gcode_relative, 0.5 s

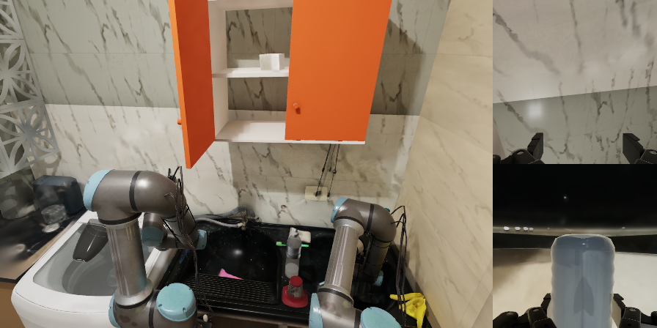R 675 -531 78, 64 -77 0, 77 64 -1, 66. L 406 527 507, 84 24 48, -25 97 -5, 88. Camera -545 1 996, 90 14 -41, 15 -99 0

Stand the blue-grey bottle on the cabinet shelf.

T1 G91 G1 X-7.9 Y7.2 Z26.6 A0.0 B0.0 C0.0 S25.6
